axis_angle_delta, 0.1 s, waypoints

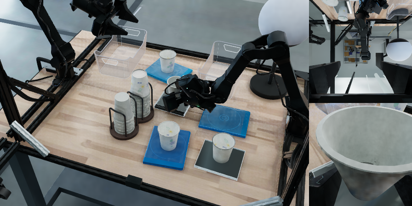R 37 -10 38, 55 69 -47, 79 -62 0, 58. L -60 130 358, -2 -94 -34, 100 -2 0, 79. Camera -977 -293 917, 70 26 -66, 34 -94 0

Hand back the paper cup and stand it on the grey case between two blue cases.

right position: 0.0 0.0 -0.2; rotation: 0.62 0.47 0.63 0.1; gripper: 5.6
left position: 0.0 0.0 0.0; rotation: 0.24 0.74 0.62 0.9; gripper: 8.0
